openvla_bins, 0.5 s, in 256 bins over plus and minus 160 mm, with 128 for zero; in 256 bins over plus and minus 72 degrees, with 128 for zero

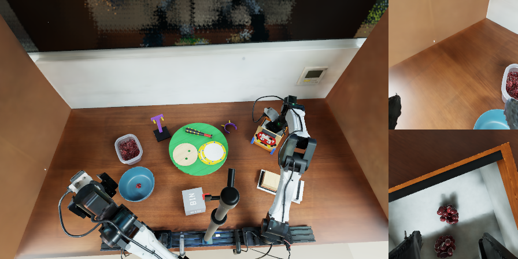R 412 1 1130, -12 33 94, 83 -48 28, 45. L -351 192 688, -70 -20 69, 61 -67 42, 90. Camera 1012, -2 -55 -83

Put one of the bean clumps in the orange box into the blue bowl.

129 125 140 131 129 127 124 128 128 128 128 128 128 243
